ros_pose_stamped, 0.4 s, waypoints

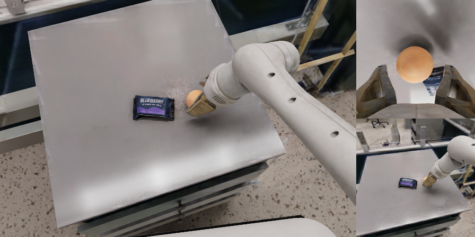R 512 -87 42, 23 41 -88, -88 48 0, 82. Camera 154 4 740, 40 -4 -91, -12 -99 -1
pose: {position: {x: 0.5116, y: -0.0874, z: 0.0420}, orientation: {x: -0.494, y: 0.836, z: 0.122, w: 0.207}}
gripper: {position: 0.0823}

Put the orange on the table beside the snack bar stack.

pose: {position: {x: 0.5097, y: -0.0924, z: 0.1057}, orientation: {x: -0.494, y: 0.835, z: 0.120, w: 0.209}}
gripper: {position: 0.0831}
